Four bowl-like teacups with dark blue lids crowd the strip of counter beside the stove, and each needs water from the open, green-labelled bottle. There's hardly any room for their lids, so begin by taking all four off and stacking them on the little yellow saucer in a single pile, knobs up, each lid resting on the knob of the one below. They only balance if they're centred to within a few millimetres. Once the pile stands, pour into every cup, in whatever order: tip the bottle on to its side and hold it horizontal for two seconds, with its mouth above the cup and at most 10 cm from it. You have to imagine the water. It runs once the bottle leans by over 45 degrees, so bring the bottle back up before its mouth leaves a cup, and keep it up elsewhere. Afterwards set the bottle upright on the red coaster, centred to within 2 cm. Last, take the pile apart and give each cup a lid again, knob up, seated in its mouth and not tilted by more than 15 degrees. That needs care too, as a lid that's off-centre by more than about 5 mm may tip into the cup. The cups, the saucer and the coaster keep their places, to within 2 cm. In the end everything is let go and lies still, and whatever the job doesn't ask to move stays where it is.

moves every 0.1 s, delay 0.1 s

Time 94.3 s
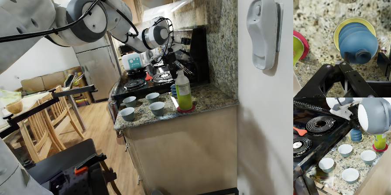C522 R529577466512599498511501599051e454484372

hold
R499501500
R499501500
R499501500
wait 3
R499501500500500500460
R499500501500500500460
R499500501500500500460
R500500501500500500462
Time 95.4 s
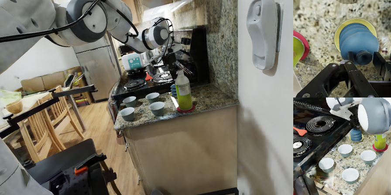C522 R529577466511599498511501599029e454484372

R500500501500500500472
R500500501500500500474
R500497501500500500474
R500494501500500500474
R499484500500497500490
R497475499500495500490
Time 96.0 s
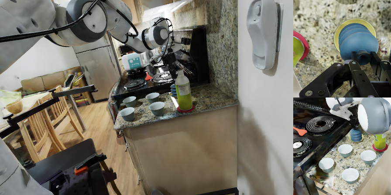C522 R529576466512599498511500599027e454482372

R481468494500487500490
R464465488499479501490
R439471478499473501490
R445480477498478501490
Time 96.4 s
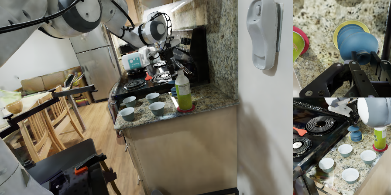C522 R523568467511599502498499600027e451473369

R431487467498475500490
R422496457498471499490
R412502450499467499490
R406506441499465499490
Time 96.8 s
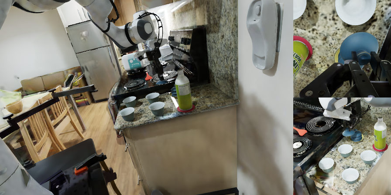C522 R503567461510599504474499597027e444455362

R406507435499465499490
R411509429499466498490
R417510427500467498490
R429510431501473498490
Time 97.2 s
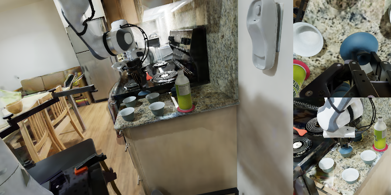C522 R476572445508600505446500584027e436440353

R440510437501479498490
R457508451501486498490
R469506463501491498490
R483502480502494498490
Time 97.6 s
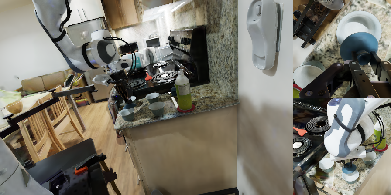C522 R459578427507600506434500575027e430433345

R492499492502496498490
R498496501502497498490
R501495505502497498490
R502494507502498498490
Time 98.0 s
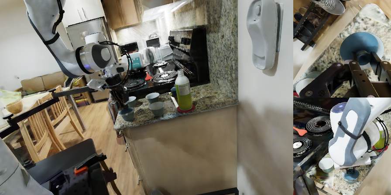C522 R457579424506600506433500574027e428431343

R503494507502498498490
R503494507501498498490
R503494507501498498490
R503495506
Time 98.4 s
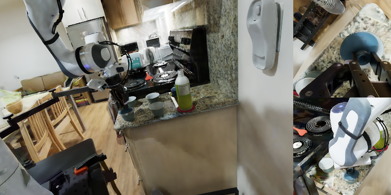C522 R457578424507600507432500573027e428431343

R502496505
R501498504
R500500504
R500501503
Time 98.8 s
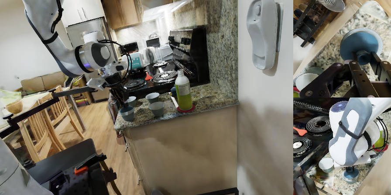C522 R457577425508599507431500573027e428431343

R500501502
R500502502
R500502501
R500502501
R500503500
R500503500
R500503500
hold
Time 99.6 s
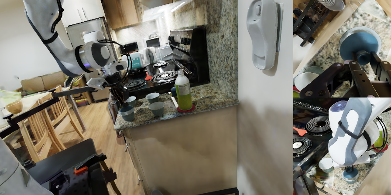C522 R457577425508599508431500573027e428431343

hold
hold
hold
hold
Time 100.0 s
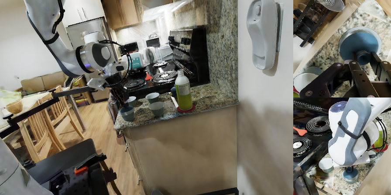C522 R457578426508599508431500573027e429431343

hold
R500502498504500502490
R499506498507500504490
R499508498508500505490
R498510496508499504490
R498508496506499503490
R497506497504499502490
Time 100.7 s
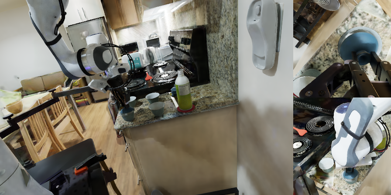C522 R458580426505599513432494573027e431432343

R497503498503499501490
R497501499503499501490
R498500499503499501490
R498500499503499501490
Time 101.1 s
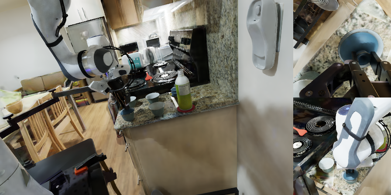C522 R457581426504599513432493573027e432433344

R498500498
R498500498
R499500497
R499500497
R499499498
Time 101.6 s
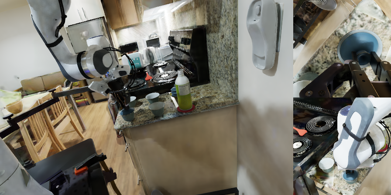C522 R457581425503599515432491573027e432433344

hold
R500498500
R500498500
R500498500
R500498500499500500524
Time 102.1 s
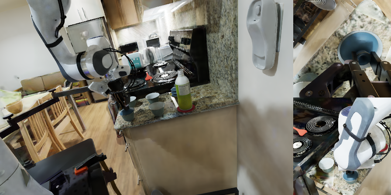C522 R457581425503599516432490572027e432433344

R500498500499500500524
R500498500499500500524
R501499499499500499516
R501500498499500500507
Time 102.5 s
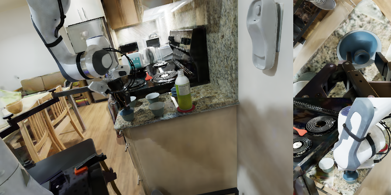C522 R457580426503599516432490572051e432432343

R501500498
R501498498
R501495498
R507490502
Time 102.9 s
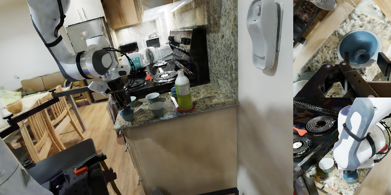C522 R457580425503599516432491572051e431432343

R512486506499501499500
R529485516499502499500
R543487525499503499500
R560491536499505499500
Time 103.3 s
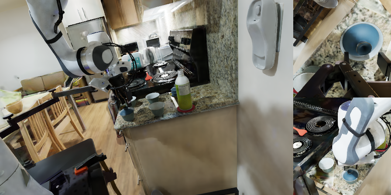C522 R462576427505599515433492574051e432432342

R572497544498506499500
R579504550498507500500
R582510553498507500500
R584515555498507500500
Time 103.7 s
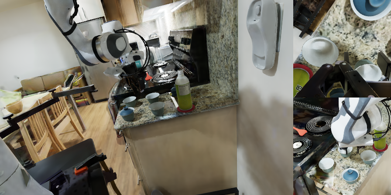C522 R483570438508599514438494578051e437436346

R584518556497507500500
R585521557497507499500
R585522558497507499500
R579525555498507499500
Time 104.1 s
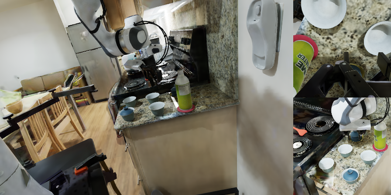C522 R506570450510599511444497583051e447449354

R573528552498507498500
R559531545498506498500
R548532539498506498500
R534531531498505498500
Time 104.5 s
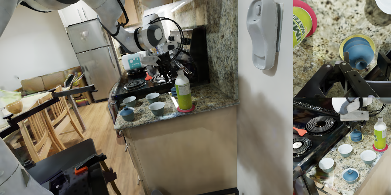C522 R523574461511599509450498586051e454464362

R525528524498504498500
R516524517499503498500
R510519513
R507515509
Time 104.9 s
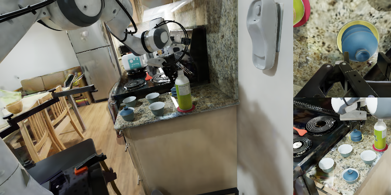C522 R528578465512599508451499587051e456474366

R505513506
R504512505
R503512504
R503512503
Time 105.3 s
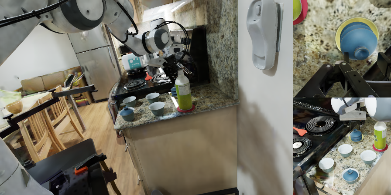C522 R529578466512599508451499587051e456476367

R502512504
R502508503
R502504502
R502500501
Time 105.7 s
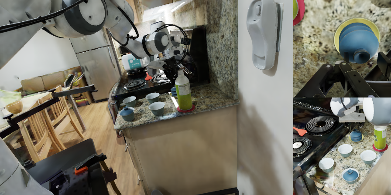C522 R529582467513599507452500588051e456479369

R502497499
R501497499
R499498498
R498499498
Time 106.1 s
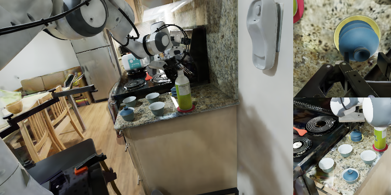C522 R530581467514599507453500588051e456480369

R498500498
R498500498
R498500498
R498500498
R498500498
R497500496
R496500493
R496499494
R498498495
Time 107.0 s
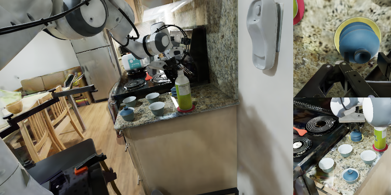C522 R529582466513599506453501588051e456479369

R499496497
R500496498
R500497499
R500497499
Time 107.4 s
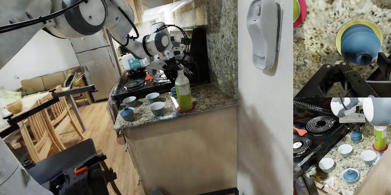C522 R529582465513599506453501588051e456478369

R500497500
hold
hold
hold
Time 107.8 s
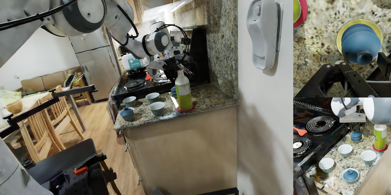C522 R529581465513599507453500588051e456477368

hold
hold
hold
R500501502500500501460
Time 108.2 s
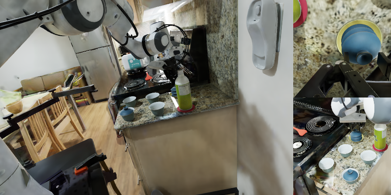C522 R529581465513599507453500588051e456477368

R500501502500500501460
R500501502500500500460
R500501502500500500462
R500501502500500500472
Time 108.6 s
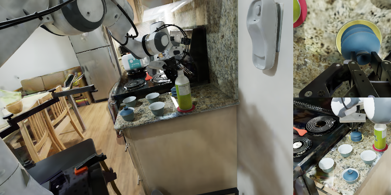C522 R529581465513599507453500588027e456477368

R500501501499500500474
R500498502499500500474
R500495501499500500474
R496487500499496500490
R492479498499493500490
R474477491499484500490
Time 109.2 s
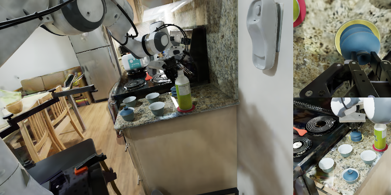C522 R528580466513599508451499587027e455475367

R456477482499476500490
R430482474498468500490
R412486468498463499490
R399490468498460498490
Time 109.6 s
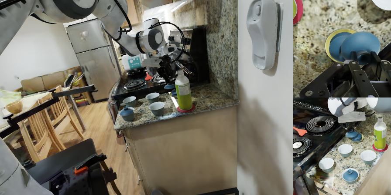C522 R513576466509599512431498573027e452464364

R394492468498459498490
R394495474498458498490
R397497481499458497490
R410500488500460497490
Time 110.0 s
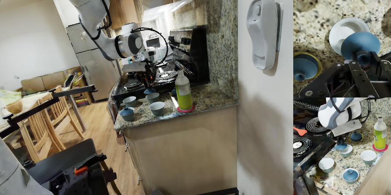C522 R481575463503599513408497540027e446452359

R422502494500462497490
R443504497500470497490
R460505500501477497490
R479504500501486496490
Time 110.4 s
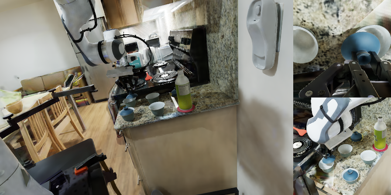C522 R458577463498599514401497510027e442448358

R492502499501492496490
R500501498501495497490
R504499498501496497490
R505499498501497497490
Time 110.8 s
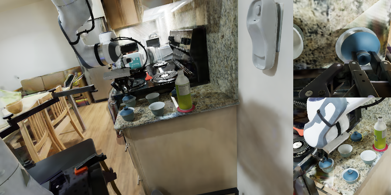C522 R455578463498599514400498505027e441447359

R505499498501497497490
R505499498501497497490
R504499498501498498490
R503499498
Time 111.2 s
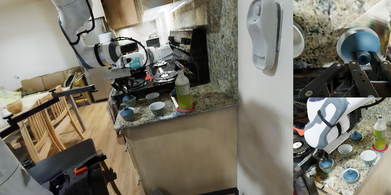C522 R456578463499599514400499503027e441447358

R501498498
R500498499
R500498499
hold
